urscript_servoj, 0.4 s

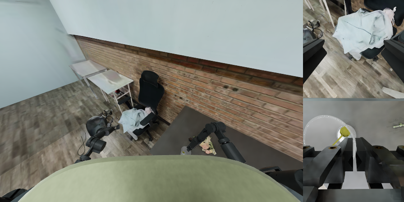R joints -86 70 82 -99 29 101 -12, 367 -319 95, -6 13 -99, 40 -90 -15, 4. L joints -79 -90 106 -100 18 44 -22, 594 396 148, 74 -2 -67, -1 -100 2, 78. Torso joints 340. Base. Camera 120 0 931, 73 1 -69, -1 -100 -2
servoj([-1.5086, 1.2224, 1.4344, -1.7203, 0.5049, 1.7631, -0.2139]) # right
rq_move(242) # right
servoj([-1.3818, -1.5742, 1.8447, -1.7421, 0.3166, 0.7596, -0.3791]) # left
rq_move(0) # left
set_torso([0.340])
set_base([0.000, 0.000, 0.0000])

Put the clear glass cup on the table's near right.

servoj([-1.5001, 1.2205, 1.4392, -1.7653, 0.5117, 1.8135, -0.1924]) # right
rq_move(255) # right
set_base([0.000, 0.000, -0.0004])
